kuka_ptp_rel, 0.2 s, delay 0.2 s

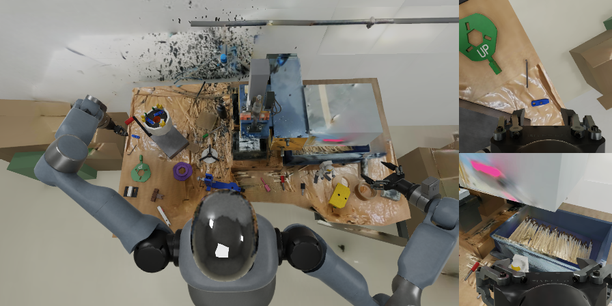R joints -120 39 108 93 37 -24 -76, 294 -572 282, 70 40 -60, 49 -87 -2, 103. L joints 115 46 -35 -65 85 -30 -39, 544 524 129, 16 -5 -99, 46 89 4, 58. Camera -16 -15 1283, 36 1 -93, -1 -100 -1

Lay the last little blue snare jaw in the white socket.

L: PTP_REL {A1 2.34, A2 1.04, A3 0.33, A4 1.63, A5 -3.81, A6 0.08, A7 0.67}
L: GRIP(59.7)
